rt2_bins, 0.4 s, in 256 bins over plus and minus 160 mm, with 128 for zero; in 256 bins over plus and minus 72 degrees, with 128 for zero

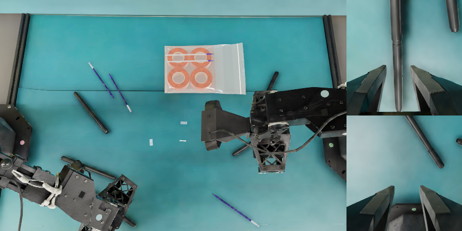R -15 -184 149, 1 -19 -98, 100 1 1, 26. L -151 153 27, 9 13 -99, 82 -58 0, 25. Camera -167 7 801, 30 0 -95, 1 -100 0

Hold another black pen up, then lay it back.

0 128 128 128 128 128 128 146 128 127 121 128 128 128 144
